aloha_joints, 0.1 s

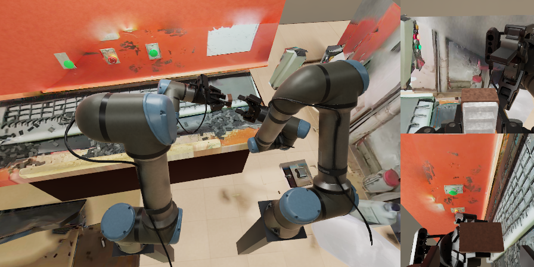R joints -82 -129 -135 85 139 91, 474 -174 220, 57 82 0, -1 0 -100, 87. L joints -97 -111 -117 -23 23 70, 497 -135 217, 0 -94 -35, -100 -1 0, 36. Camera -178 41 967, 56 -4 -83, -8 -100 -1
[-1.688, -1.942, -2.035, -0.407, 0.400, 1.218, 0.41, -1.438, -2.256, -2.350, 1.479, 2.418, 1.581, 0.99]

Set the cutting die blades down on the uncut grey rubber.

[-1.688, -1.942, -2.035, -0.407, 0.400, 1.218, 0.00, -1.404, -2.276, -2.328, 1.486, 2.384, 1.592, 0.84]
